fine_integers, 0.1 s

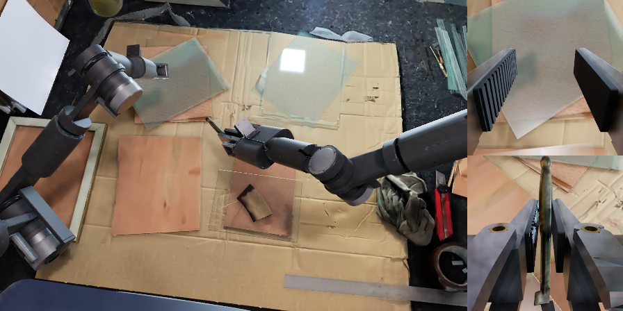R 506 32 123, 45 54 -71, 76 -64 0, 10. L 636 231 131, 54 -3 -84, 16 -98 14, 45. Camera 49 -49 975, 43 6 -90, 14 -99 0
50609,3249,12296,-23927,-11115,-9880,998,63644,23113,13071,29179,2967,8570,4487

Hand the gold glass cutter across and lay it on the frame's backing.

50602,3245,12293,-23930,-11106,-9875,0,63152,21798,13913,29252,3832,7930,4648
